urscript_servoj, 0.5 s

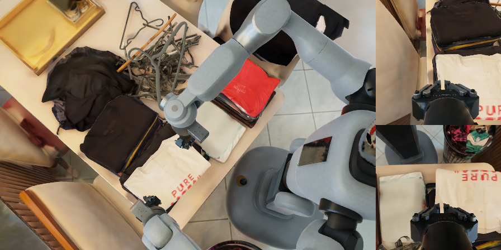R joints -142 -80 94 82 26 7 -66, 437 49 169, -14 14 -98, 39 92 8, 10. L joints 109 46 -38 -104 -124 20 2, 529 282 175, 41 -22 -89, -39 -92 5, 10. Camera 371 269 1335, 8 -25 -97, -94 -34 1
servoj([-2.4863, -1.3936, 1.6400, 1.4375, 0.4498, 0.1278, -1.1537]) # right
rq_move(231) # right
servoj([1.9008, 0.7988, -0.6616, -1.8142, -2.1704, 0.3458, 0.0262]) # left
rq_move(231) # left

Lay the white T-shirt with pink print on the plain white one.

servoj([-2.3676, -1.3895, 1.7472, 1.4055, 0.5479, 0.1283, -1.3100]) # right
rq_move(255) # right
servoj([1.6655, 0.8177, -0.6484, -1.8414, -2.2306, 0.5300, 0.0575]) # left
rq_move(255) # left
